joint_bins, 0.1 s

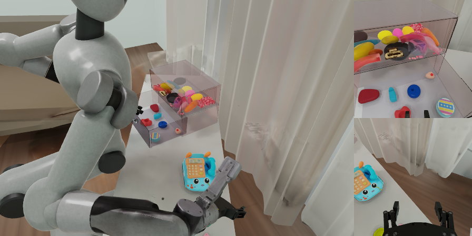R joints -41 15 62 -118 11 26 71, 255 -440 255, 76 30 -57, 37 -93 1, 69. L joints 71 28 -5 -129 -19 2 4, 204 254 136, 79 -15 -59, -18 -98 1, 28. Camera -72 -763 902, 34 71 -62, 91 -42 1

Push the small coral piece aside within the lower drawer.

128 128 128 128 128 128 128 255 122 137 124 127 123 142 122 104
